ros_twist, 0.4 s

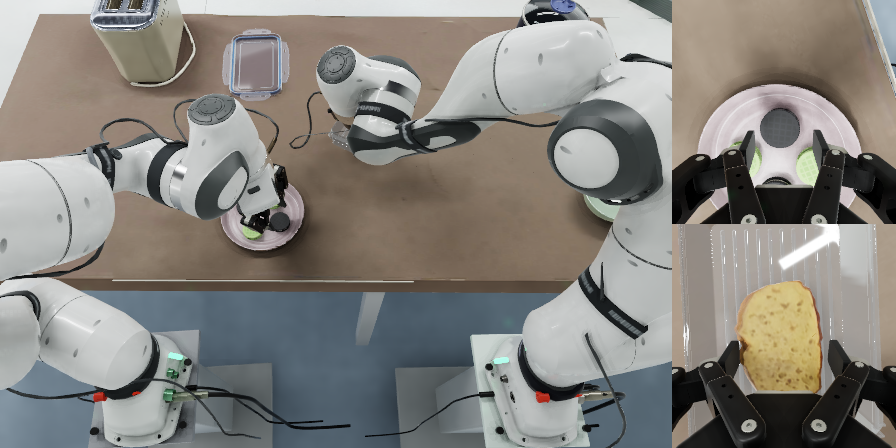R 522 -66 20, 31 -23 -92, -52 -85 3, 80. L 279 134 54, 1 -15 -99, -91 40 -7, 56. Camera -167 9 911, 45 0 -89, 1 -100 1

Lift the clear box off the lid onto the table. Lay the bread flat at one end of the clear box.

right_twist: {linear: {x: 0.000, y: 0.000, z: 0.082}, angular: {x: -0.01, y: -0.07, z: 0.02}}
right_gripper: {position: 0.081}
left_twist: {linear: {x: 0.001, y: -0.008, z: -0.011}, angular: {x: 0.19, y: 0.00, z: 0.00}}
left_gripper: {position: 0.056}
